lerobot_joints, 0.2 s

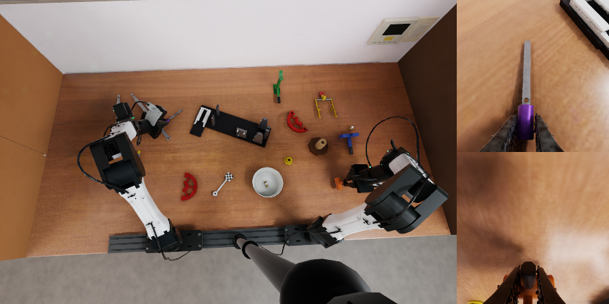R joints -50 105 57 -55 -10 37, 180 -413 35, -1 28 -96, -100 -3 0, 11. L joints 21 133 83 -18 45 59, 485 303 17, 49 -57 -66, -74 -67 3, 12. Camera 29 56 949, 31 -2 -95, -5 -100 0
{"right_j1.pos": -49.7, "right_j2.pos": 104.7, "right_j3.pos": 57.0, "right_j4.pos": -55.4, "right_j5.pos": -10.4, "right_j6.pos": 37.4, "right_grip.pos": 13, "left_j1.pos": 20.6, "left_j2.pos": 132.8, "left_j3.pos": 82.7, "left_j4.pos": -18.4, "left_j5.pos": 44.9, "left_j6.pos": 58.6, "left_grip.pos": 14}

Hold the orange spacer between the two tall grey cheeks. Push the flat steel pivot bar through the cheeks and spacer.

{"right_j1.pos": -44.0, "right_j2.pos": 100.2, "right_j3.pos": 61.6, "right_j4.pos": -55.4, "right_j5.pos": -17.3, "right_j6.pos": 27.7, "right_grip.pos": 0, "left_j1.pos": 12.1, "left_j2.pos": 122.1, "left_j3.pos": 80.0, "left_j4.pos": -18.6, "left_j5.pos": 30.6, "left_j6.pos": 52.7, "left_grip.pos": 0}
